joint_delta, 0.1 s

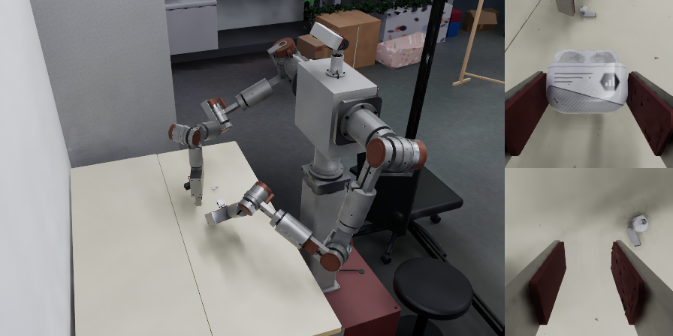R joints 155 -87 -137 -66 46 112 62, 494 -135 59, 1 1 -100, -31 -95 -1, 32. L joints -105 -91 137 -104 -34 70 27, 452 -2 73, 13 -75 -65, -98 -18 0, 53. Camera 827 1413 1290, -28 -78 -56, -94 34 0

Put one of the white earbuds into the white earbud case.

R504525478500525485387501 L500497501499497499500459
